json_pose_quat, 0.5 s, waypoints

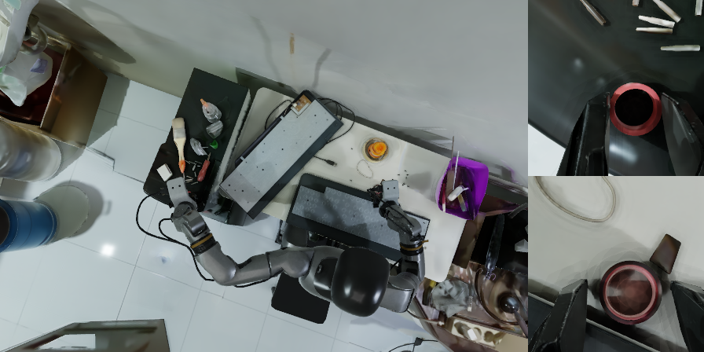R 299 -86 14, 53 26 -81, 43 -90 0, 47. L 50 498 154, 35 28 -89, 63 -78 0, 27. Camera 75 248 1243, 10 5 -99, 35 -94 -1
{"right": {"position": [0.299, -0.086, 0.014], "rotation": [0.070, -0.928, -0.209, -0.301], "gripper": 0.047}, "left": {"position": [0.050, 0.498, 0.154], "rotation": [0.076, -0.917, -0.325, -0.220], "gripper": 0.027}}

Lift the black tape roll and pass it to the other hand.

{"right": {"position": [0.301, -0.085, 0.013], "rotation": [0.069, -0.928, -0.210, -0.300], "gripper": 0.000}, "left": {"position": [0.052, 0.497, 0.152], "rotation": [0.073, -0.918, -0.321, -0.219], "gripper": 0.040}}
